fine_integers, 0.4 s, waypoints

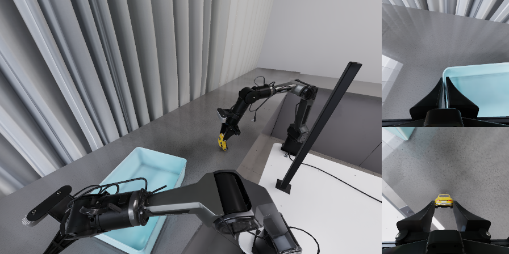R 309 15 98, 26 24 -93, 71 -71 2, 42. L 465 621 95, 63 15 -76, 24 -97 1, 5. Camera 105 584 533, 49 -67 -55, -81 -59 0
30930,1514,9837,-27454,-11464,-5134,4212,46467,62110,9533,-28637,-3583,-10501,531

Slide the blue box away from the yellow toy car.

34008,4627,7361,-27439,-11394,-5077,3648,46325,63417,9046,-28791,-3548,-10337,268
